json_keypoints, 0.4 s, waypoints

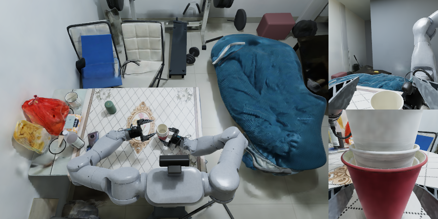R 387 47 54, 49 84 -22, 86 -51 0, 82. L 375 102 206, 26 -96 11, -96 -26 -2, 82. Camera -103 35 1315, 48 0 -88, -1 -100 -1
{"right": {"points": [327.4, -53.6, 81.0, 342.8, 72.9, 53.8, 430.6, 21.4, 54.2]}, "left": {"points": [343.3, 217.5, 193.1, 325.3, 88.9, 204.9, 423.8, 115.8, 206.7]}}

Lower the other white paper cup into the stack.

{"right": {"points": [318.5, -68.3, 85.0, 333.4, 58.5, 57.9, 421.9, 6.7, 58.2]}, "left": {"points": [343.4, 217.6, 193.0, 325.1, 89.0, 204.9, 424.0, 115.9, 206.6]}}
